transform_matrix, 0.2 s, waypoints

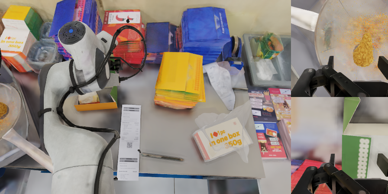R 563 168 78, 27 -7 -96, -9 99 -10, 76. L 381 567 149, -30 0 -96, 17 98 -5, 78. Camera 152 3 753, 41 1 -91, 4 -100 1
right matrix: -0.958 -0.095 0.271 0.563 -0.118 0.991 -0.070 0.168 -0.261 -0.099 -0.960 0.078; gripper: 0.076
left matrix: -0.940 0.169 -0.295 0.381 0.176 0.984 0.002 0.567 0.291 -0.050 -0.955 0.149; gripper: 0.078

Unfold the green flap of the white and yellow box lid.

right matrix: -0.960 -0.096 0.262 0.559 -0.115 0.992 -0.059 0.170 -0.254 -0.086 -0.963 0.081
left matrix: -0.913 0.236 -0.333 0.383 0.223 0.972 0.076 0.591 0.342 -0.005 -0.940 0.150; gripper: 0.077
